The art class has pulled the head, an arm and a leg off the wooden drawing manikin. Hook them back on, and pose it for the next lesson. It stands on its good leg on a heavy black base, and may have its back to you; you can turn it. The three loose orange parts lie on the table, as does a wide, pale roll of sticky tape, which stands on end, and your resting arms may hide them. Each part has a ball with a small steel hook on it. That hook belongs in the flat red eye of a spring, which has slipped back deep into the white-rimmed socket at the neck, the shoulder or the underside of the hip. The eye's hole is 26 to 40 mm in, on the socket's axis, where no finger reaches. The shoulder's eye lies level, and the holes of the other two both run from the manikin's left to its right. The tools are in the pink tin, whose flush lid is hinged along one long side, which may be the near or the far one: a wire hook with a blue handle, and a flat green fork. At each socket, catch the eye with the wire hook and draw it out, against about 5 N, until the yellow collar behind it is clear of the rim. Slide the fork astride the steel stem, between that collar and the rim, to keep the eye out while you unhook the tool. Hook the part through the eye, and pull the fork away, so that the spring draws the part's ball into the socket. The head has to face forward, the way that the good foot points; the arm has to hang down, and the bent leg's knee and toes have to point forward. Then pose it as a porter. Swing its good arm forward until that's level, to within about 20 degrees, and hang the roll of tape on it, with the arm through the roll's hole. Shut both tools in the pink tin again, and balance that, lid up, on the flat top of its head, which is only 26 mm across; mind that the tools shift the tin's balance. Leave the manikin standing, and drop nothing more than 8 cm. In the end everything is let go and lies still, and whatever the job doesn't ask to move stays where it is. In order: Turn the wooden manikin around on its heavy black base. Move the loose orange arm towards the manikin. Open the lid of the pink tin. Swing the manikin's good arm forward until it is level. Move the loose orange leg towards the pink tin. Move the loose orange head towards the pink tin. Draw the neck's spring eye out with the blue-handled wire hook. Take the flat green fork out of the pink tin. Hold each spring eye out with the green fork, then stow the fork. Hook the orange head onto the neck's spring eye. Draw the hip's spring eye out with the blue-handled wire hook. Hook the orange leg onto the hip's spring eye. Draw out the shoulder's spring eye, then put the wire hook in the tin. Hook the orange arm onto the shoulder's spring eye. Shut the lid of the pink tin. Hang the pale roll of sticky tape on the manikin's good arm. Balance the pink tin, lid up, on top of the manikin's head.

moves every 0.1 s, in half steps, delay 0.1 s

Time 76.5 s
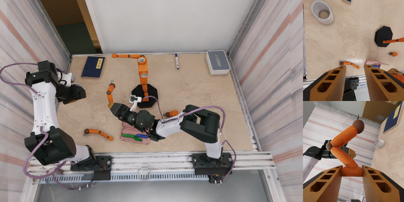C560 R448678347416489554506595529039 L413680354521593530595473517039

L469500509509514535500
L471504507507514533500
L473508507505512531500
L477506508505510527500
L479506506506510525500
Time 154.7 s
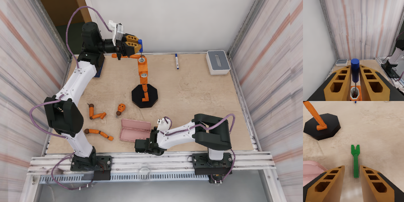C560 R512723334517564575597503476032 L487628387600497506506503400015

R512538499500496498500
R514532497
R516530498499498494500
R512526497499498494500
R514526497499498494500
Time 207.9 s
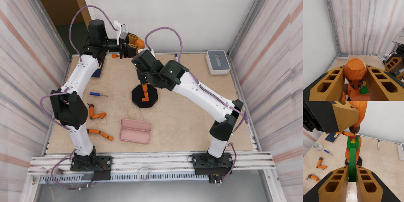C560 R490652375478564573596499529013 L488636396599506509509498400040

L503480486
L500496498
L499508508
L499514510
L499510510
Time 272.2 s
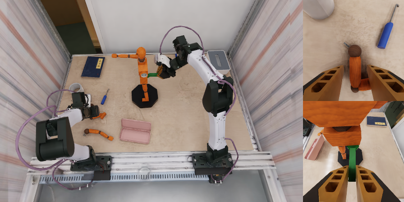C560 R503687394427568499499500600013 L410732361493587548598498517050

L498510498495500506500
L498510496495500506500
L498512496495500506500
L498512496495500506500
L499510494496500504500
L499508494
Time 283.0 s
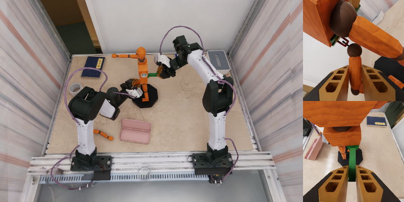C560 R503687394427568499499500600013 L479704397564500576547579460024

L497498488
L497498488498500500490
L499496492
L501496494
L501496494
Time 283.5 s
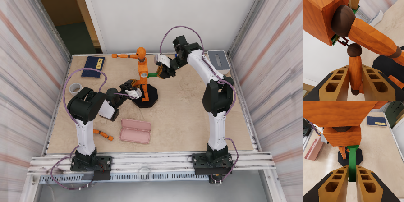C560 R503687394427568499499500600013 L478705395564501577547578460024

L501496494
L501496494
L501496494
L501496494
L500496496
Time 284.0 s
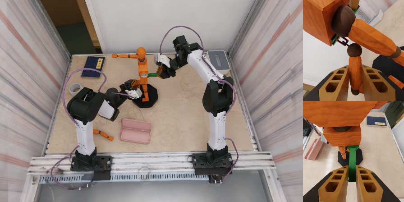C560 R503687394427568499499500600013 L478705395564502577547578459024

L500496496
L500496496
L500496496
L500496496
L500496496
L501500494
L501504494
L499508492500500500490
L499510492
L499510492
L499510492
R510502499498502500490 L499510492
R520502498498506500490 L499510492
R527502495496506498490 L499510492
R535502493494508497490 L499510492
R543502492492510495490 L499506492
R551502491492512495490 L501500494
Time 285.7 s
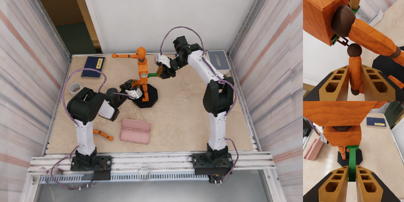C560 R503688394426567500499499600013 L478705395564502577547578459024

R559502488491514493490 L501496494502502498490
R568500487489516491490 L501490494
R574502485487518491490 L500486496504502498490
R572502485485518490490 L500484496504502496490
R568504483485516488490 L500482496506502497490
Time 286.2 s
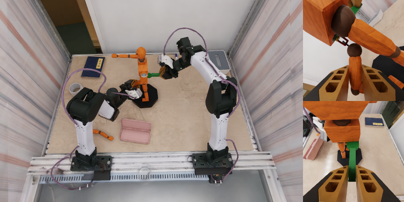C560 R507688394425566502502498600013 L478705395564502577547578459024

R558504482485514488490 L500482496506502497490
R554506479485512488490 L502480496506502497490
R555508475483512488490 L500480496506502497490
R546510466481510490490 L500490496504502496490
R538518458477508490490 L500496496
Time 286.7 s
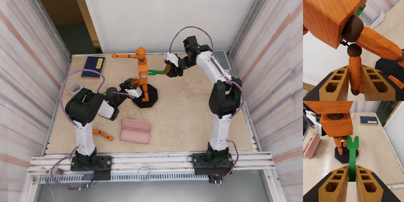C560 R514686397425566509508496600013 L478701395564499577548579461024

R535526455475506489490 L500502496
R528528459475506489490 L500506496
R524526458475504489490 L501510494
R522524458475504489490 L501512494
R522522460475504489490 L501514494
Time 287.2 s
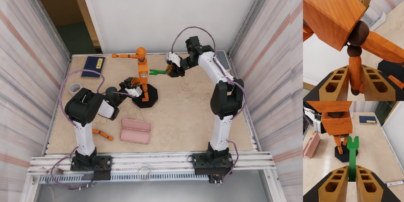C560 R515686397425566510509496599013 L478699396564497577548579463024

R522522460475504489490 L501514494
R522522460475504489490 L501514494
R518520462477504492490 L501514494
R514518465479502492490 L501516494
R509514471482502494490 L501516494
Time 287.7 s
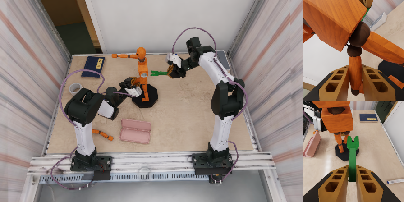C560 R517687395427568508511499599013 L478699396564497577549579463024

R506510477486500497490 L501516494
R504506482490500497490 L501518494
R501504488492500499490 L501518494
R501502494 L501518494
L501518494
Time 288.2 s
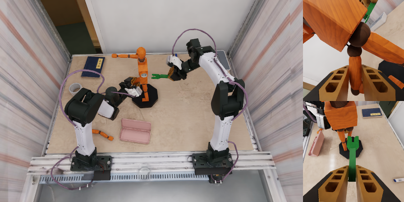C560 R518689392428570505511505599013 L478699396564496577549579463024

L501518494
L501518494
L501518494
L501518494
L501518494
L501518494
L501518494
L501518494
L501518494
L501516494500496502490
L501514492502490504490
L501514492504484504490
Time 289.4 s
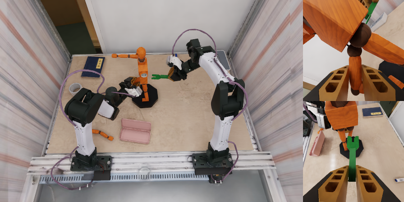C560 R518689392428570504511506599013 L478698396563495577549580465024

L495516491503480506490
L495516493505478509490
L495516493505478509490
L495516493505478509490
L495514493505478509490
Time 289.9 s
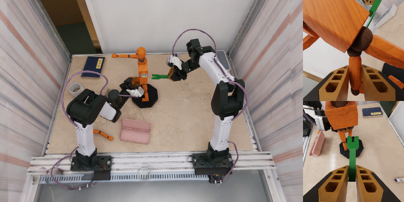C560 R518689392428570504511506599013 L478697395553492585551582476024

L494512495505478509490
L494510495507476509490
L496508496504480504490
L500504496502484500490
L502500496498488498490
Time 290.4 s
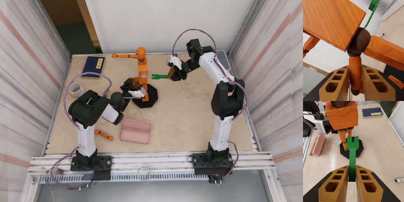C560 R518689392428569504511506599013 L477697394543491590551585484024

L502496496498488496490
L502496496498492496490
L502496498498494496490
L502496498
L504496498
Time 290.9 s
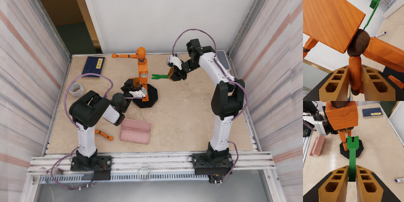C560 R518689392428569504511506599013 L477697394540492591552584485024

L504496498
L504496498
L502496500
L502496500
L502496500
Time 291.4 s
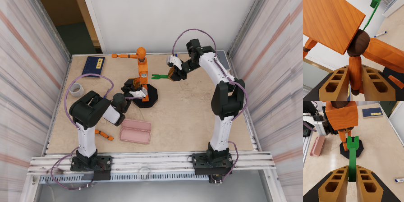C560 R518689392428569504511506599013 L477697394538492592552584486024

L502496500
L502496500
L502496500
L502496500
L502496500502500500514
L502496500502500500511
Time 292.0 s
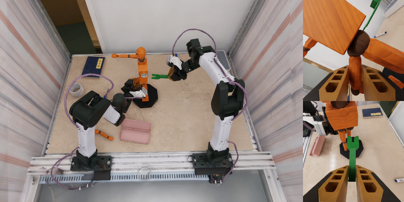C560 R518688392428569504511506599013 L477697394538492592553584485024

L502496500502500500509
hold
hold
hold
L488500479
L478504454500500500500
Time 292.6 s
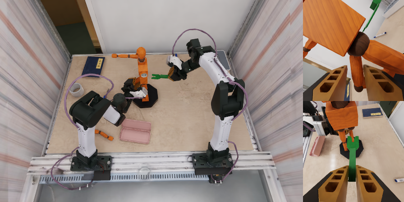C560 R518688392428569504511506599013 L478697393538492592553583485034

R499494506516500498490 L461518444486490499500
R499488514532498497490 L449528451476482498500
R501482508545498496490 L453526469468478497500
R504470502553498495490 L456542482460478500500
R504460498559498494490 L463554490455480504500
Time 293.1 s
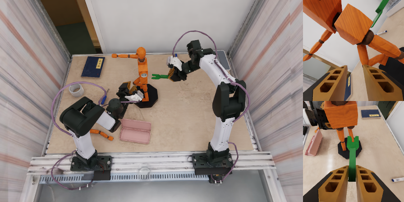C560 R519689392428569511512497599013 L470692385530495595559579485034

R504458500563498494490 L463564490453482505500
R504464498563498492490 L465568488451484507500
R502468498561498492490 L465564486453486507500
R500468498563498492490 L465558488453486505500
R502466500563500492490 L465554490455486506500
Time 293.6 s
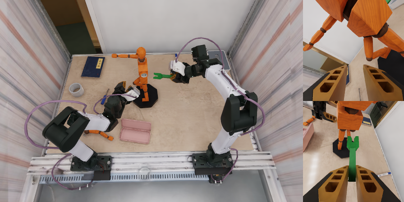C560 R521684388429564529511469594013 L465693382522510597563574478034

R502462498565500492490 L465550492455484506500
R502458500565500492490 L464542494457484504500
R502458500565500492490 L460538494457484504500
R502456500565500492490 L456538494457484504500
R504458500565502492490 L457538492456482502500
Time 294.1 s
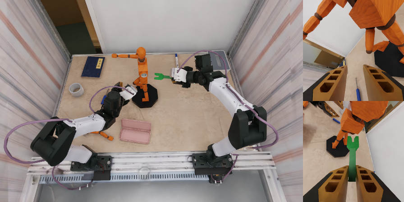C560 R522681385430556544509446584013 L461693381516525595566569471034

R504456498565502492490 L457538490454482501500
R504454498567502493490 L455538488454482501500
R504450496567504495490 L451538485452482501500
R506448497567504495490 L451538483450484501500
R507446495567504495490 L454538479448484499500
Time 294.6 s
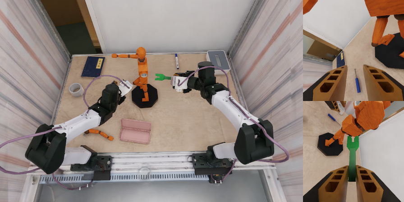C560 R523678382430543557506425565013 L454692381508541591572561466034

R507444495569504495490 L454538475446486497500
R507444493569504497490 L457540472442486494500
R507444491569506497490 L455542469440486494500
R509442491569506497490 L455544467438484494500
R509438489568506499490 L455554467434484493500
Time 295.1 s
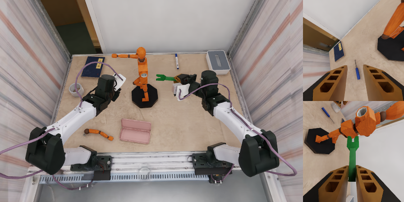C560 R524674378430527565503409541013 L446690380500559581579549464034

R511436487568506499490 L455566465428484493500
R512440485566508499490 L453572465427484491500
R510442481564508500490 L455570463427484489500
R512448483558508500490 L458570462429482489500
R514454485552508501490 L462572462429482489500
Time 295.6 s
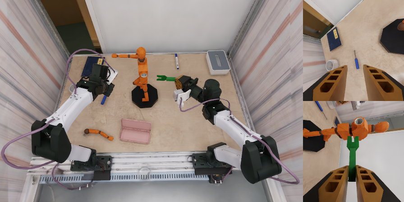C560 R525670375428510569501401515013 L437692381495579562587534463034

R501460490542506502490 L464578460429482487500
R489468493532502501490 L464580460429482487500
R480472498524500502490 L464586460429480485500
R476484504514500501490 L468588463431480485500
R485486507512502501490 L472590463435480486500
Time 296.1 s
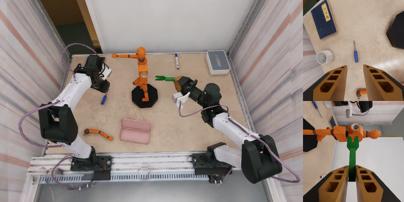C560 R522668373426502567500400502013 L430699383494593537593519468034

R493478505514506501490 L478586462441484486500
R501468506518508504490 L486574460449486487500
R501468506518508504490 L490562461455490489500
R501466506518508504490 L494554461461492490500
R501468506516508504490 L494550463463492490500
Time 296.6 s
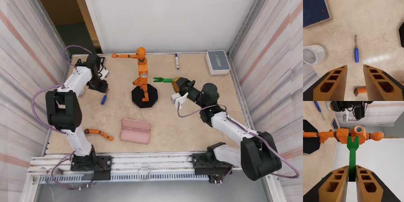C560 R520670373425503566499400503013 L425710385496598519596509474034

R503470506514508503490 L494550461463492492500
R505476507512506503490 L494546461465494492500
R504482504508504503490 L496544459465494492500
R502488502506502503490 L494544459467496493500
R500494502 L494544461467494493500
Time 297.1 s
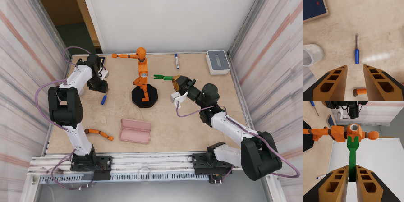C560 R521666374427498568501400497013 L425713385496599515597507476034

R500498500 L494542459467496493500
L496538459469496493500
R498504500 L498532458471498493500
R498504500 L500530458471498493500
R498504500 L500530458471498493500
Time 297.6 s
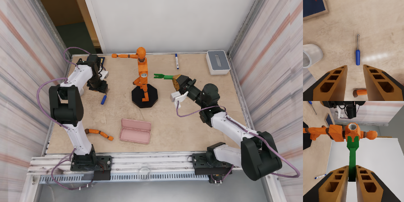C560 R521665374428496569501400496013 L424714386496599514597507477034

R498504500 L500530458471498493500
L500528458473498493500
L500518460478498496500
L501506470484500496500
L500500478490500499500
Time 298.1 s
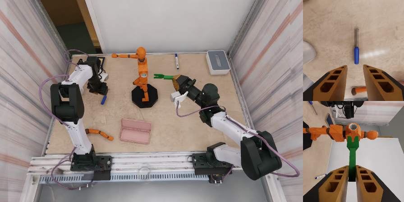C560 R521666374427497569501400496013 L424718382499600504597502478034

L499500486494500499500
L499500494
hold
hold
hold
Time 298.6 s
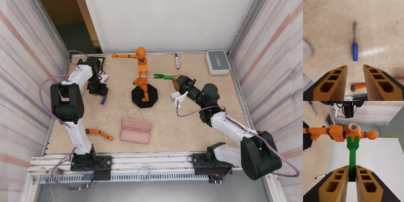C560 R521666374427497569501400496013 L424718381500600501598500478034

hold
L501524510504502500500
L504542519508502501500
L504548520510502501500
L505556511506502501500
L504552504
L504542504504502500500
L504538504
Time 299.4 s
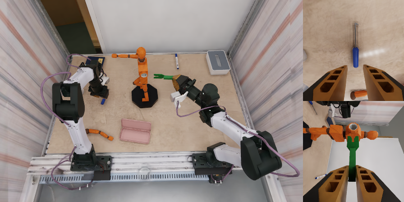C560 R521666374427497569501400496013 L424725381500600502598501478034

L503536506
L504536502502502502500
L504532500
L504530498
L503528494500502502500
